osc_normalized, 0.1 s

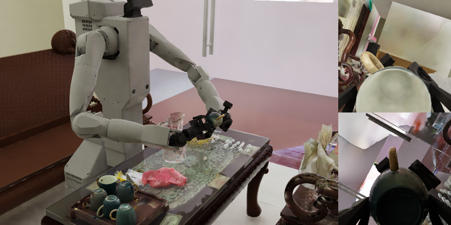R 594 -32 257, 30 94 19, 50 1 -87, 70. L 602 3 265, 18 -90 39, -94 -5 33, 88. Camera 1363 -1508 912, -53 77 -34, 82 57 0

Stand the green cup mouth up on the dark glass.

[0.002, -0.002, 0.000, 0.000, 0.000, 0.000, 0.36, 0.007, 0.003, 0.010, -0.007, -0.007, -0.003, -0.06]
